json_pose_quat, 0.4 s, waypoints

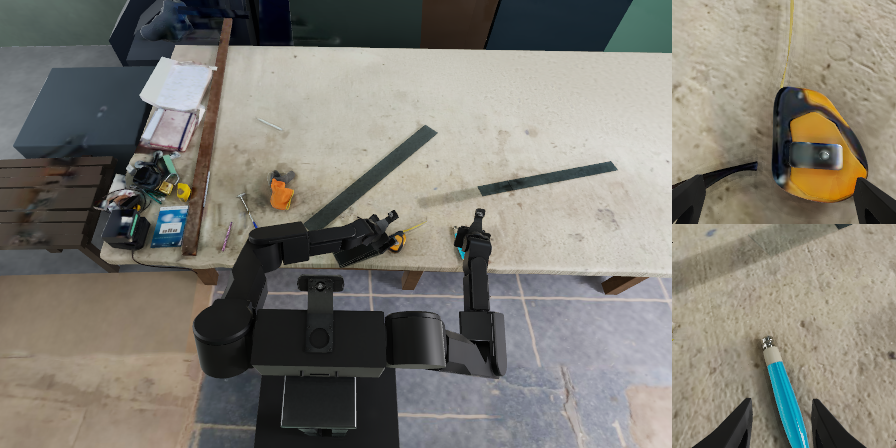R 450 -474 119, 69 -14 -71, -21 -98 -1, 31. L 465 -204 65, 34 -56 -76, -86 -51 0, 80. Camera -190 -35 1278, 50 1 -87, 2 -100 0
{"right": {"position": [0.450, -0.474, 0.119], "rotation": [0.036, 0.918, -0.100, 0.382], "gripper": 0.031}, "left": {"position": [0.465, -0.204, 0.065], "rotation": [0.171, 0.815, -0.462, 0.305], "gripper": 0.080}}

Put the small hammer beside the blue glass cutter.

{"right": {"position": [0.450, -0.474, 0.118], "gripper": 0.032}, "left": {"position": [0.472, -0.156, 0.083], "rotation": [0.157, 0.844, -0.400, 0.322], "gripper": 0.075}}
